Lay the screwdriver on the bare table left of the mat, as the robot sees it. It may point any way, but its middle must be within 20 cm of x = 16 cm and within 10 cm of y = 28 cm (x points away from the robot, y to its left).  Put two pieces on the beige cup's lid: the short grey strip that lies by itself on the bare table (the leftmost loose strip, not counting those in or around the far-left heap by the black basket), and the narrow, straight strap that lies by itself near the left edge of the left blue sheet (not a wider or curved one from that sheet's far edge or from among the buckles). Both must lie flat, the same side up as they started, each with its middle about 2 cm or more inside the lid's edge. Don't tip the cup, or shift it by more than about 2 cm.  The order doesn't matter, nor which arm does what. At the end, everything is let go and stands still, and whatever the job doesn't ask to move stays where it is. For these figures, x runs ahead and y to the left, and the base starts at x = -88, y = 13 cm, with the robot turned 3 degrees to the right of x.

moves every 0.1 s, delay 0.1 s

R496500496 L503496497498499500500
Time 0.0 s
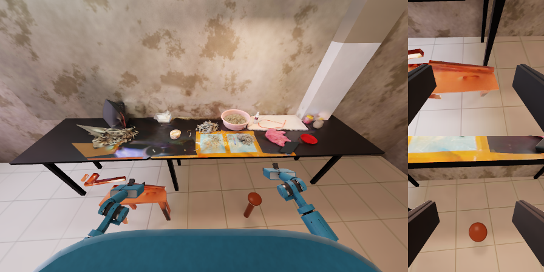C541 R608690388502567574600499498072e613652256 L394703367497566575600501502072e394655235 E500541

R490500492 L505491496496499500500
R488500491499499500500e513499495 L506490496496499500500
R488501490e520497496 L506490497496499500500
R490501490 L507489497496499500500
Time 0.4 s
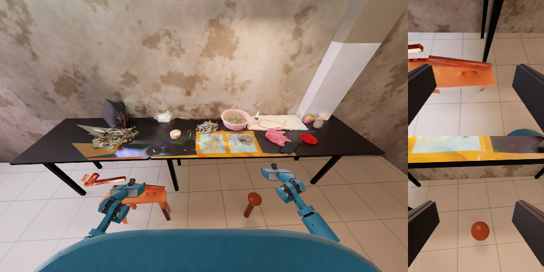C541 R605689385502567574600499498072e615651255 L397699364496571570600500505072e395655236 E500541

R488501490499499500500 L506489497497500500500
R488501490e510498497 L506490496497500500500
R492501494e515497500 L503494499
R494501494 L504493499498499500500
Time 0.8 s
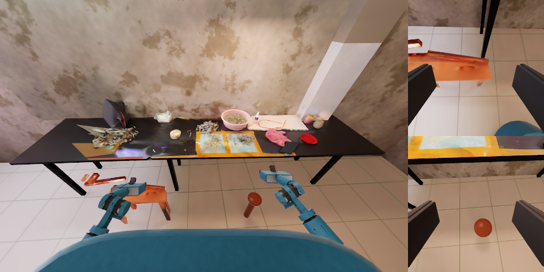C541 R601689381502568574600499499072e618651253 L400696363497574567600499505072e398655238 E500541

R490500491499499500500 L505491496496499500500
R488501490 L506489497496499500500
R488500491499500500500 L506489497496499500500
R488500490e502500498 L507489497496499500500
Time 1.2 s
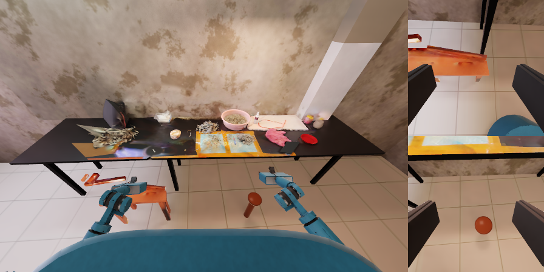C541 R598688378502569573600499499072e619651252 L403692360496579562600499507072e401655241 E500541

R487500490499499500500e504500497 L506489496496499501500
R489501490 L506489496497499500500
R492501494 L504494500
R492501494 L503494499498500501500
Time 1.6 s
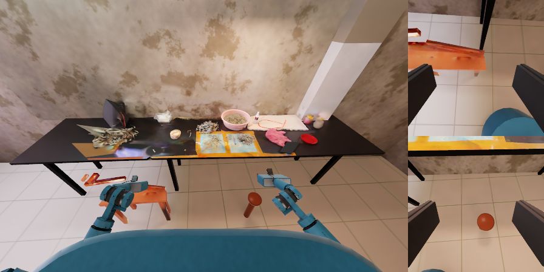C541 R594688375501569572600499499072e618651250 L406688358496581558600498509072e404655245 E500541

R489500491499499500500 L505491496496500501500e499499513
R487501490 L506489497496499500500e499498514
R488501491 L506489497496499500500
R488500490499500500500 L506489497496499500500
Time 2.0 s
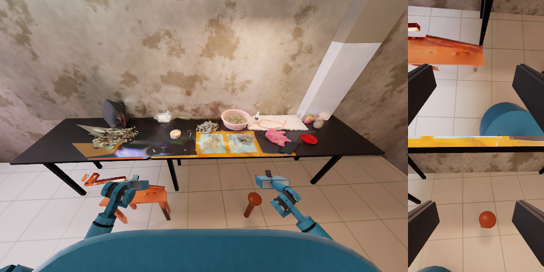C541 R590688371501570572600499500072e616652248 L409685355496585552599499510072e405655249 E500541

R488500490 L506489497497499500500
R488500490499499501500 L506489497497499500500
R492501493 L503494499e495498510
R492501494 L503493499498499500500e493498511
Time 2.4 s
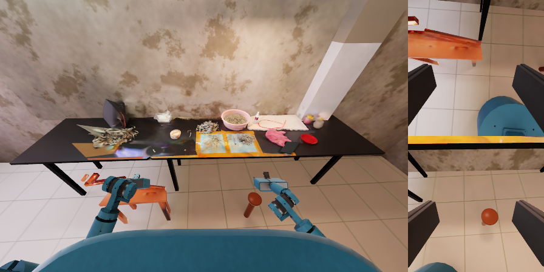C541 R587688368500571571600499500072e614652246 L413681353496587549599498512072e408654254 E500541

R489500492 L504490496496499500500
R488500490499499500500 L506489497496499500500
R488500490 L507489497496499500500
R488500490 L506489496497499500500
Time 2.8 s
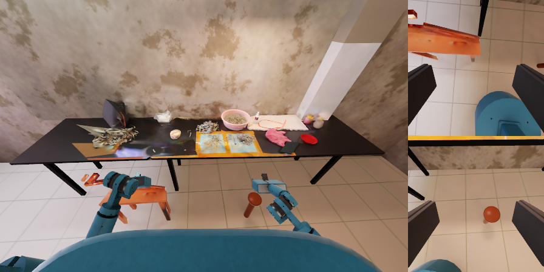C541 R583687364500571570600499501072e612653244 L415678350496591542599498514072e409653258 E500541

R488501490 L506489497497499500500e498496515
R488501490499499500500 L506490496496499500500e496495517
R492500494 L502493500
R492500494 L503493499498500501500
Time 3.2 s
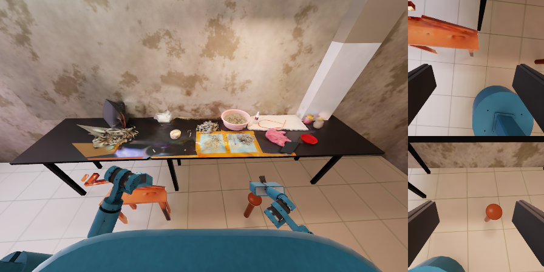C541 R579687361500572569600499502072e610653242 L418674349496592538599498515072e411651264 E500541

R489500491499500500500 L505490496496499500500
R488500490 L506489496496499500500
R488500491 L506489496496499500500e499495516
R488500490499499501500 L506489496496499500500e497494516
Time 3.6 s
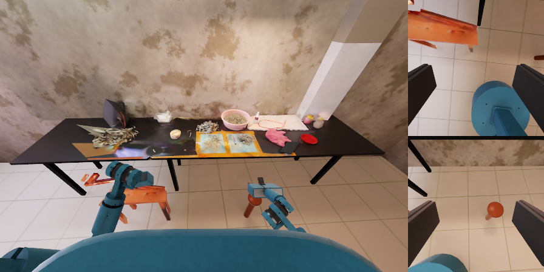C541 R576687358500573569600499502072e607654240 L422670346497595532599497517072e413649268 E500541

R488500490 L505489497497499500500
R488500490 L506489497497499500500
R492500493 L503493499
R492500494499499500500 L503493499498499500500e496496511
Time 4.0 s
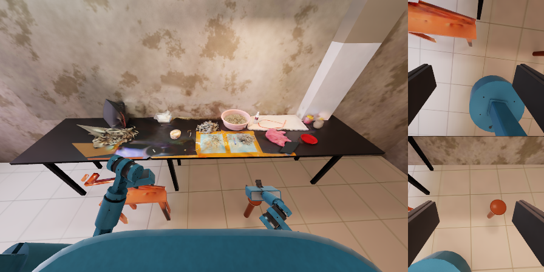C541 R572687354499573568600500502072e605654238 L424666344497596528598498518072e415647274 E500541

R489500491 L505491496496499500500e498494514
R488500490 L505489497496499501500
R488500490499500500500 L505489496496499501500
R488500490 L506489496497499500500
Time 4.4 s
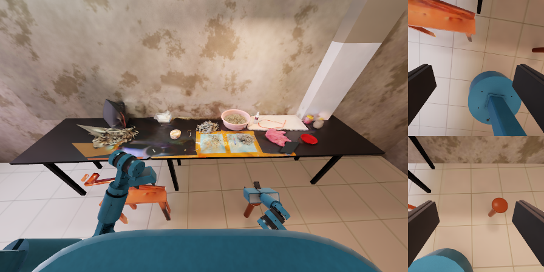C541 R568687350499574567600499503072e603654236 L427663341497598521598499520072e416645278 E500541

R488499491499499501500 L506490497497499500500e501493513
R489500491 L505491497497499500500e498493513
R492500494 L502493499
R493500494 L502493499498499500500
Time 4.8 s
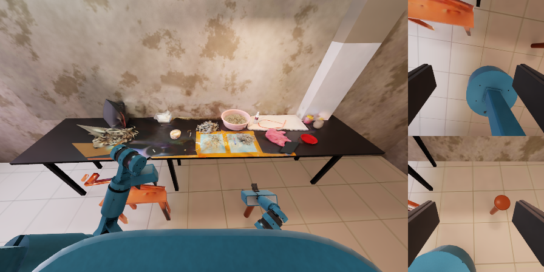C541 R565686347498575566600500504072e601654235 L430659340498599517598498521072e419642282 E500541

R492500493 L503493497497499500500
R491500493499500500500e501500501 L503493498498499500500
R492500494e503500503 L502494498498499500500e495495510
R493500495 L502494499498500501500e493495510
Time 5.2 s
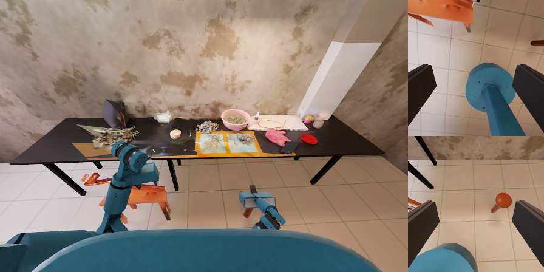C541 R562686345498575566600500503072e600654234 L433657338500599513597497523072e421640285 E500541

R494500495 L500494500498500501500
R495500496 L501495500
R495500496499499500500 L501496499499499501500
R494500496 L500496499e494497507
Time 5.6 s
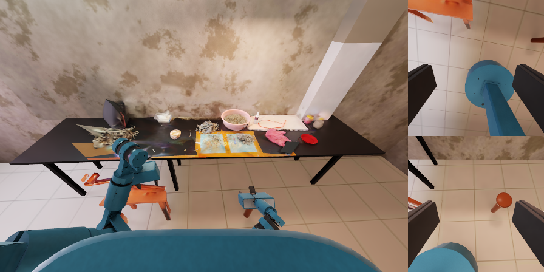C541 R561686343498576565600499504072e600654234 L434655337499599510597499523072e420639287 E500541

R495500496 L500496500499500500500e491497508
R496500496 L499497500
R496500497e504500502 L500497500499499501500
R495500497e505500502 L500497500
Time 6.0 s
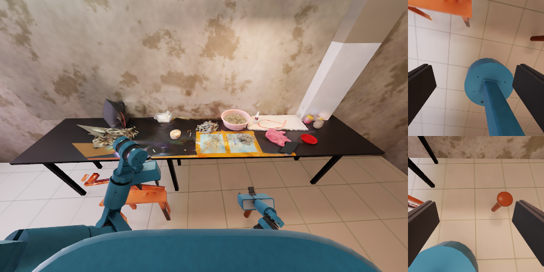C541 R559686342498576565600500504072e600654234 L435654336499600509597499524072e419638289 E500541

R496500498 L499497501e493497506
R497500498 L499498501499500500500e490497507
R497500497 L498498501
R496500497 L499497500
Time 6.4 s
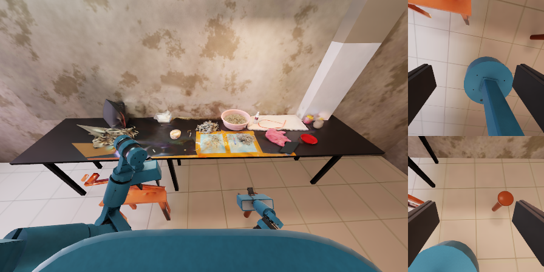C541 R558686342498576565600499504072e600654234 L436653336500600507597498524072e418637290 E500541

R496500497 L499497500
R496500497 L499498501499499501500e492497507
R497500497 L499498500e490496508
R497500498e504500502 L498497501
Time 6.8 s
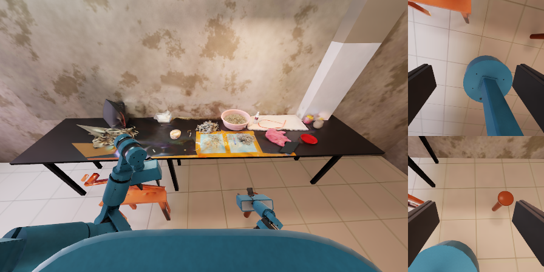C541 R558686341498576565600499504072e600654234 L436652335500600506597498525072e417637291 E500541

R496501498e504500503 L499497501
R496500498 L499498500499500500500
R497500497 L499498500e491497506
R498500498 L498498502e490497506
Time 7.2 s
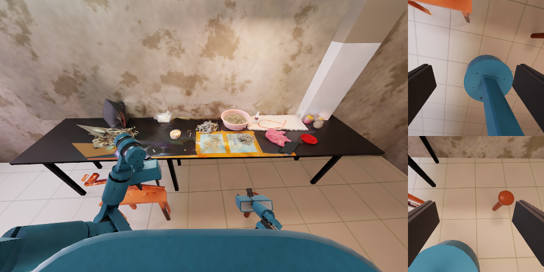C541 R557686341498576565600499504072e601654234 L437652334501600504597498525072e416636292 E500541

R498500499 L496499502
R498500499 L497499501
R498500499 L497499502
R498500499 L499500501
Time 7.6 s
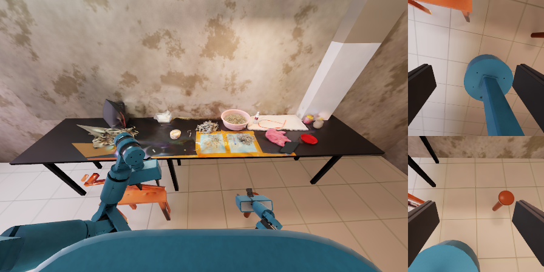C541 R557686340498576565600499504072e601654234 L436651335500600505597499524072e415636293 E500541

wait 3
B505500501
B510499500
B515499500
B518498500
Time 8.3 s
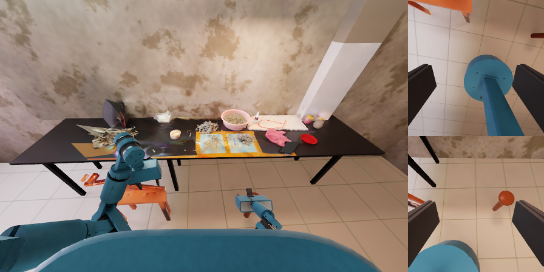C541 R557686341498576565600499504072e601654235 L436651336500600505597499524072e415636294 E500541

B519498500
B519497500
B519497500
B520497500
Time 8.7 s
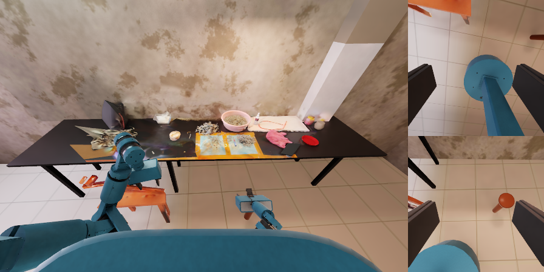C541 R558687341498576565600499503072e601655234 L438653337500600505597499523072e415637296 E500541

B520497500
B520498500
B520498500
B519498500
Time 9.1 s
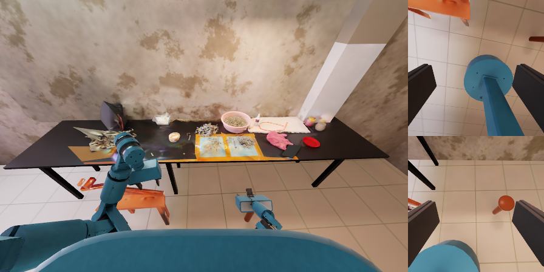C541 R554687338498576565600499504072e597655232 L433653334500600505597499524072e411637292 E500541

B519497500
B519497500
B519497500
B520497500
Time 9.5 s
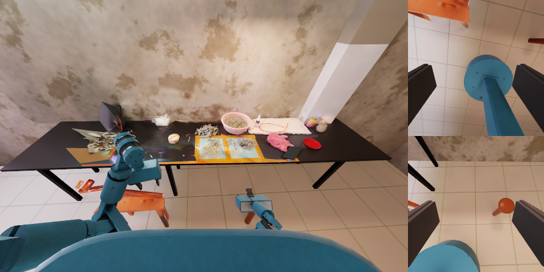C541 R554688344498576565600499504072e597656238 L433653339500600505597499524072e411638298 E500541

B520497500
B520497500
B519497500
B519498500
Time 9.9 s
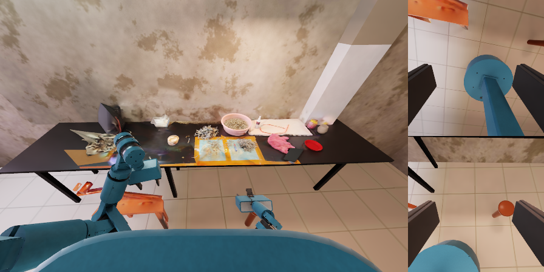C542 R555691340498576565600499504072e599659233 L435656335500600505597499524072e413641293 E500541

B519498500
B519498500
B520497500
B520497500
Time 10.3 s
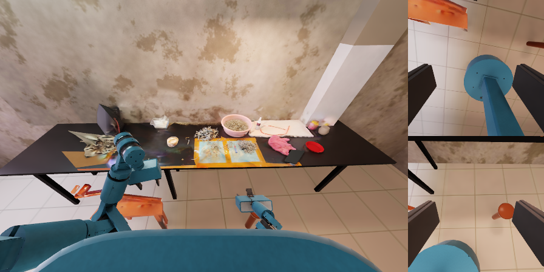C541 R558688344497576565600499505072e602656238 L438653338500600505597499525072e416637296 E500541

B520497500
B519497500
B519497500
B519497500
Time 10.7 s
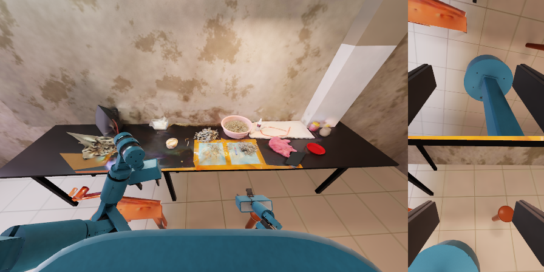C541 R553690343497576565600499505072e597658237 L433656338500600505597499525072e411640296 E500541

B519497500
B519498500
B519498500
B519498500
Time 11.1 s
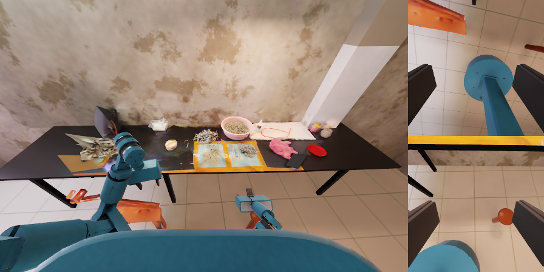C541 R554686340498576565600499503072e598654234 L434652336500600505597499523072e412636295 E500541

B520497500
B520497500
B520497500
B520497500
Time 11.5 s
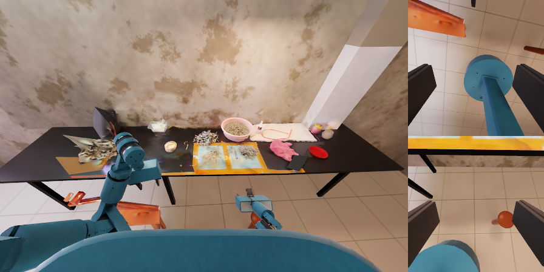C541 R556687345498576565600499504072e600656239 L436653341500600505597499524072e414637299 E500541

B519497500
B519497500
B519497500
B519498500
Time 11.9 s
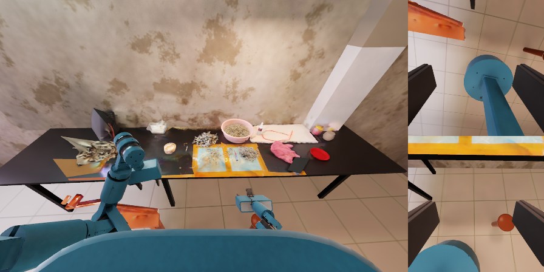C541 R552688343498576565600499504072e595656237 L432653339500600505597499524072e409638298 E500541

B519498500
B520498500
B520497500
B520497500
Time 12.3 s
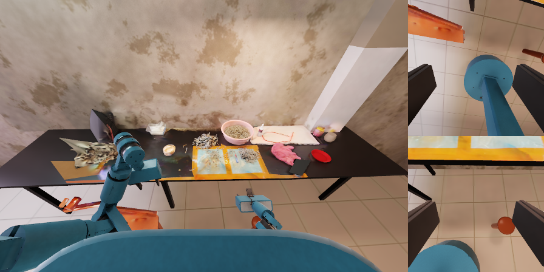C541 R555687342498576565600499504072e599655236 L434652337500600505597499524072e412637295 E500541

B520497500
B519497500
B519497500
B519497500
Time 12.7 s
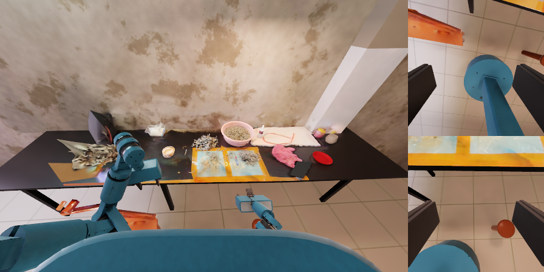C541 R554686338498576565600499503072e597654231 L433652334500600505597499523072e411636292 E500541

B519498500
B519498500
B519498500
B519497500
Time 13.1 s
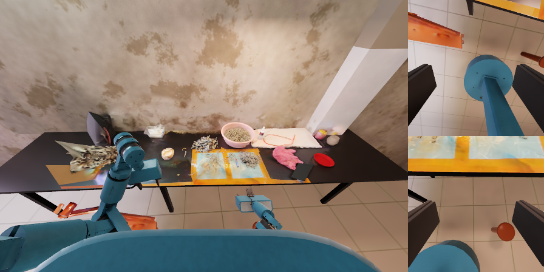C541 R557689342498576565600499504072e600657235 L436654337500600505597499524072e414639295 E500541

B520497500
B520497500
B520497500
B520497500
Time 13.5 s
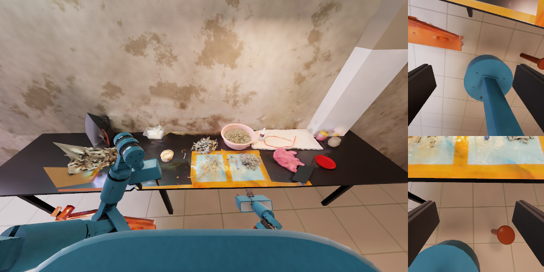C541 R555689340498576565600499503072e598657234 L435654336500600505597499523072e412638295 E500541

B519497500
B519497500
B519498500
B519498500
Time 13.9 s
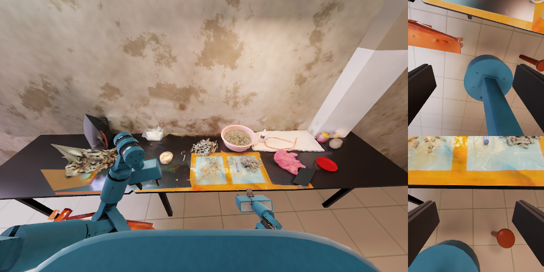C541 R556689342498576565600499503072e598657235 L435655338500600505597499523072e413639296 E500541

B519498500
B519497500
B519497500
B520497500
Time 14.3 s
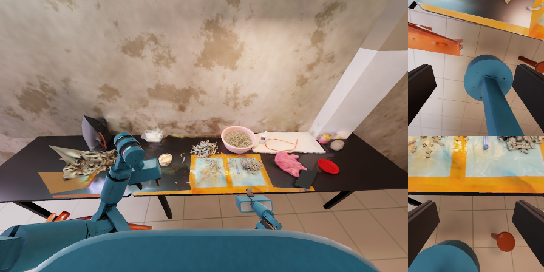C541 R557687342498576565600499504072e601655236 L437653337500600505597499524072e415637296 E500541

B520497500
B520497500
B519497500
B519498500
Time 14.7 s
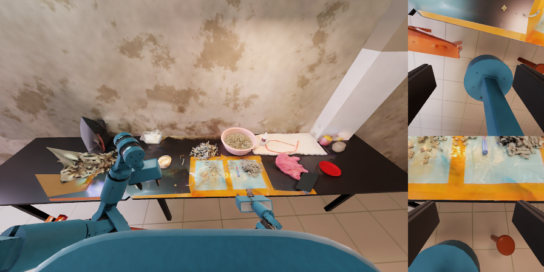C541 R555687341498576565600499504072e598655235 L435652337500600505597499524072e413637295 E500541

B519498500
B519498500
B520497500
B520497500
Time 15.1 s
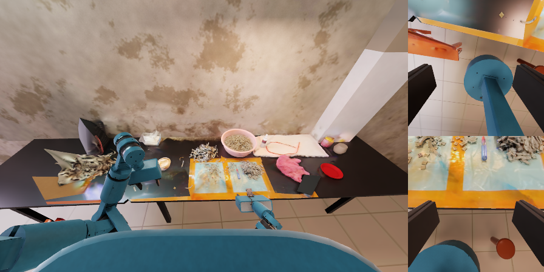C541 R557689342498576565600499503072e600657235 L436654338500600505597499523072e414639296 E500541

B520497500
B519497500
B519497500
B519497500
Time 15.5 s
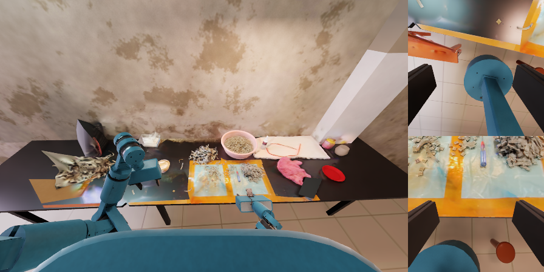C541 R553689341499576565600499502072e594657234 L432655338500600505598499522072e409639297 E500541

B519497500
B519498500
B519498500
B520498500
